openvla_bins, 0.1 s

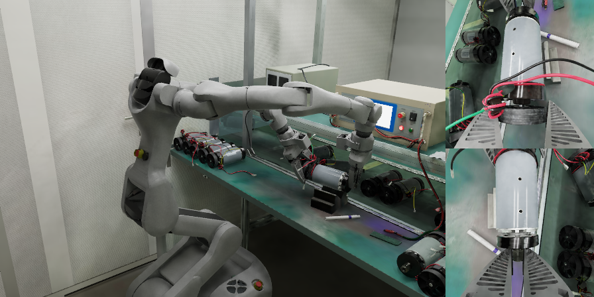R 533 144 1594, 4 83 55, 69 -43 59, 20. L 387 109 1740, 54 77 33, -62 63 -46, 101. Base. Camera 815, 0 -94 -34

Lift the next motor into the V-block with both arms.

129 129 126 128 128 128 16 129 130 127 128 128 128 189 128 128 128
